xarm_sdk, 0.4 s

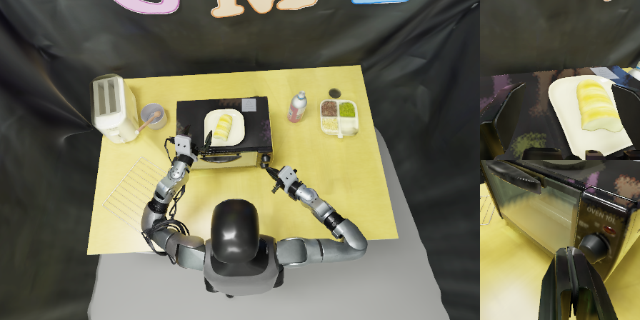R 284 -104 180, 66 70 -27, 72 -69 -1, 0. L 394 131 288, 93 -35 -6, -35 -93 11, 76. Camera -22 -5 1149, 34 0 -94, -2 -100 -1
right.set_servo_cartesian([284.0, -104.0, 179.5, -177.4, -74.1, 43.7])
right.set_gripper_position(0)
left.set_servo_cartesian([393.6, 130.9, 288.2, 120.4, -83.0, 39.0])
left.set_gripper_position(787)

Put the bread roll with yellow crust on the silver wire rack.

right.set_servo_cartesian([284.1, -104.1, 179.7, -177.3, -74.1, 43.6])
left.set_servo_cartesian([398.0, 84.2, 286.8, 161.2, -75.7, -3.7])
left.set_gripper_position(793)
